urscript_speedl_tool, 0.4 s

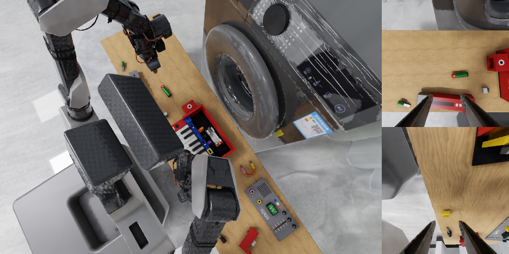R 31 771 -107, 28 81 -51, 88 -1 47, 34. L -159 676 412, 1 100 1, 51 0 -86, 40. Camera 1167, 0 97 23, 100 0 0

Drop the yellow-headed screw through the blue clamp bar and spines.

speedl(in_tool([-0.001, -0.001, 0.004, 0.01, -0.02, 0.00]), a=5) # right
rq_move(156) # right
speedl(in_tool([0.000, 0.000, 0.000, 0.00, 0.00, 0.00]), a=5) # left
rq_move(138) # left
